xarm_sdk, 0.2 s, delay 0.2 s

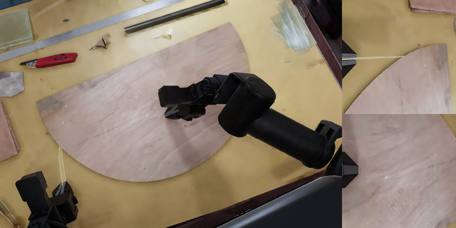R 362 -19 23, 11 55 -83, 99 -17 2, 0. L 265 324 59, 54 -2 -84, -5 -100 -1, 3. Camera 167 57 822, 24 -9 -97, -37 -93 0
right.set_servo_cartesian([362.3, -19.1, 22.8, 179.0, -33.9, 80.7])
right.set_gripper_position(0)
left.set_servo_cartesian([265.4, 324.0, 59.0, -179.3, -32.9, -3.3])
left.set_gripper_position(24)

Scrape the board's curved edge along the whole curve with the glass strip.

right.set_servo_cartesian([356.5, -23.6, 12.9, 180.3, -32.8, 79.7])
left.set_servo_cartesian([209.9, 280.9, 54.0, -180.1, -31.7, 1.2])
left.set_gripper_position(0)
